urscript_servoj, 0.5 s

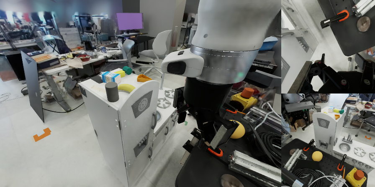R joints 17 4 17 -150 -5 150 -27, 353 238 120, -3 -5 -100, -91 41 1, 78. Camera 313 466 373, 58 -58 -57, -70 -71 1
servoj([0.2948, 0.0781, 0.2932, -2.6104, -0.0941, 2.6245, -0.4797])
rq_move(33)

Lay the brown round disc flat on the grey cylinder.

servoj([0.3251, -0.0112, 0.3495, -2.8255, 0.0181, 2.7936, -0.6243])
rq_move(34)
